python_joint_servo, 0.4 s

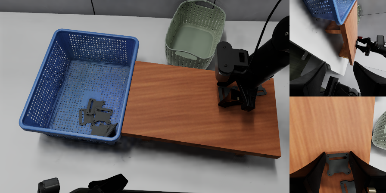R joints 10 101 -71 24 61 -87, 320 -159 136, -1 38 -92, 100 -4 -2, 50. L joints -111 77 -9 -88 -59 -60, 92 70 145, 66 -60 -44, 33 -29 90, 57. Camera -2 11 691, 48 2 -88, 5 -100 0
right.servo_j([0.183, 1.759, -1.242, 0.415, 1.071, -1.517])
right.gripper.move(0.050)
left.servo_j([-1.938, 1.344, -0.156, -1.537, -1.038, -1.044])
left.gripper.move(0.057)

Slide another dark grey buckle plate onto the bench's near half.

right.servo_j([0.184, 1.736, -1.239, 0.412, 1.068, -1.506])
right.gripper.move(0.044)
left.gripper.move(0.058)
